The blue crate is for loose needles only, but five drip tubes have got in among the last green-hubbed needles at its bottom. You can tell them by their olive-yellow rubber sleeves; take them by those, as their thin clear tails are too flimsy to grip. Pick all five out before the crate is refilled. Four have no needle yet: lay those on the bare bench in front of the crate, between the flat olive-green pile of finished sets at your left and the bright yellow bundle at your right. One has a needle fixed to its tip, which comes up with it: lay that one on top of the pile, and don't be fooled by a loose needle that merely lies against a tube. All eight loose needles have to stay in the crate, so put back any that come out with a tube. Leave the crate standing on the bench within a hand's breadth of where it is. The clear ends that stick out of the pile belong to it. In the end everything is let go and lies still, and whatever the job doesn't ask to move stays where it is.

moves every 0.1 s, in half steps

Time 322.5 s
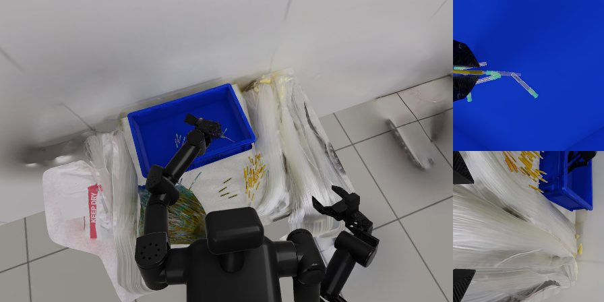C567 R605788324461555574589502545103e580769210 L489816407521593530543463583010e440746309

L503504508
L503506506
L502508504
L502508502
L502508504e503486508
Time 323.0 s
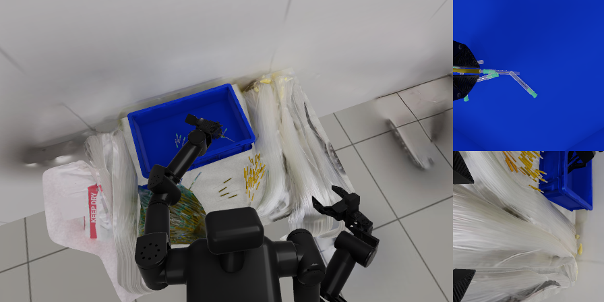C567 R605788324461555574589502545103e580769210 L490818408521593531542463583009e442745310

L502508504e503484508
L493508505
L494512503
L496514502
L496514498
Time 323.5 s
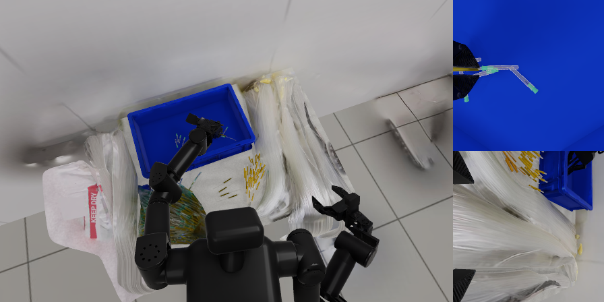C567 R605788324461555574589502545103e580769210 L491818409521592532542462582009e443743311

L496512496
L496512496
L496510496
L496510496
L496510496
L496510496
L496510496
L496510496
L496510496
L496510496
L496510496
L496510496
